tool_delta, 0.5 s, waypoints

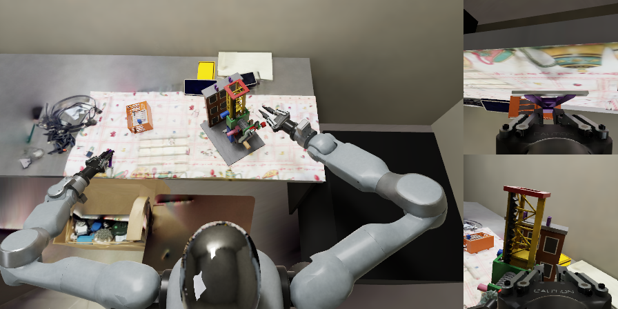R 117 969 654, -65 25 72, 70 -17 69, 20. L -545 1170 566, 37 35 86, -93 11 35, 16. Camera 1221, 0 90 43, 100 0 0

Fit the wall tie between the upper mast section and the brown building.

R539346518510514465499 L435374510538480472484
